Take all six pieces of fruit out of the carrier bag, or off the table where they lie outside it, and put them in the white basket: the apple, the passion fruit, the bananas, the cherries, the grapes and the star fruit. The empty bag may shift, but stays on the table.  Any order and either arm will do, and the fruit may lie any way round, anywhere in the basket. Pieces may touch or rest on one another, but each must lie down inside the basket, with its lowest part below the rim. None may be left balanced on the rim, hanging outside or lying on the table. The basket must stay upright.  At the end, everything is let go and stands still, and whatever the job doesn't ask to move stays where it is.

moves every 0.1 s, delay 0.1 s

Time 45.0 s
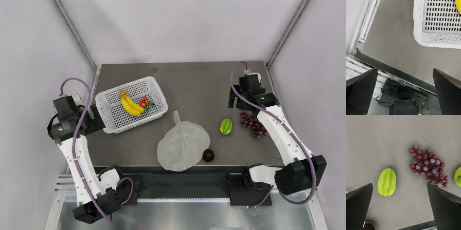C560 R577691372520574564597494477086 L406682339475581553591501542087

R536527484486501503500
R535528484486501503500
R534527485486500504500
R534528485487500505500
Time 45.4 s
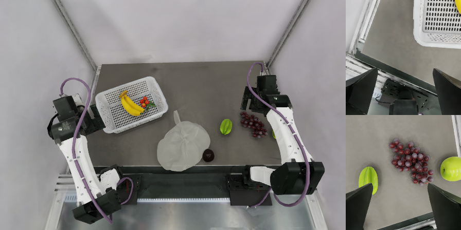C560 R592693369524578557595494469086 L406682339475581553591501542087

R534530485487500506500
R534532485487501507500
R533534487487501507500
R532536488487501508500
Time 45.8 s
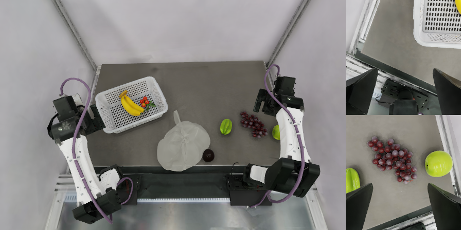C560 R606695364527581552592494462086 L406682339475581553591501542087

R532538488487501509500
R531538489488501510500
R532538490489501510500
R519531495492499509500
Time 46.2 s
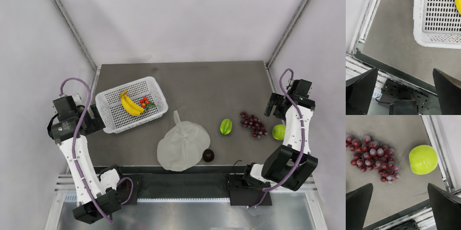C560 R619701359527587542589494455086 L406682339475581553591501542087

R517528498494499508500
R515525501496499508500
R517527501496500508500
R514524502497500507500
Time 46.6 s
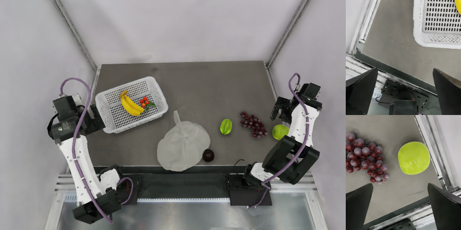C560 R625707356525590536588496452086 L406682340475581553591501542087

R511521504498499506500
R508519506499498505500
R509521505498498506500
R508522504498499506500
